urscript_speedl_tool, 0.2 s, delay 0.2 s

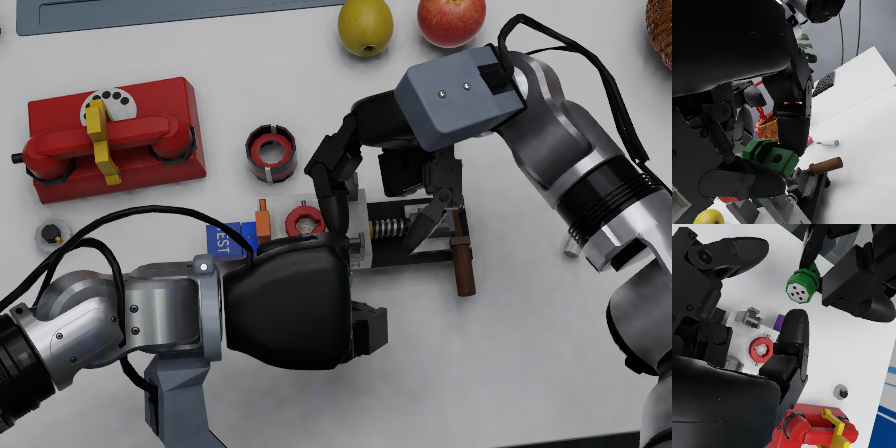R 29 601 209, -18 46 -87, -93 21 31, 46, tips 3 55 130, 0 111 124, -41 42 60. L -8 639 159, 21 88 43, -96 9 28, 17, tips 7 -71 118, 3 -103 124, -40 -49 61. Camera 776, 0 94 34, 100 0 0

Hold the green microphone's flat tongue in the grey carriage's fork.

speedl(in_tool([0.000, 0.001, 0.001, 0.00, 0.00, 0.00]), a=5) # right
rq_move(139) # right
set_thumb([0.000, 0.000, 0.000]) # right
set_index([0.000, 0.000, 0.000]) # right
set_middle([0.000, 0.000, 0.000]) # right
speedl(in_tool([0.001, -0.026, -0.009, 0.02, -0.06, -0.04]), a=5) # left
rq_move(255) # left
set_thumb([0.000, 0.000, 0.000]) # left
set_index([0.000, 0.000, 0.000]) # left
set_middle([0.000, 0.000, 0.000]) # left
